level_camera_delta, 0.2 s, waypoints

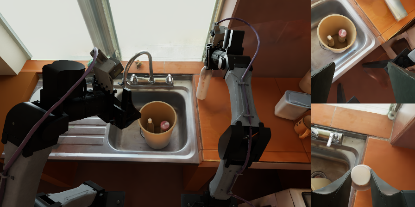R 218 578 599, -16 54 82, 98 2 18, 28. L -89 451 287, 65 51 55, 73 -25 -63, 84. Camera 872, -2 83 56, 100 2 0

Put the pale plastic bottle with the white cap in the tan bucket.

R468448472510502500472 L500500500500500500501
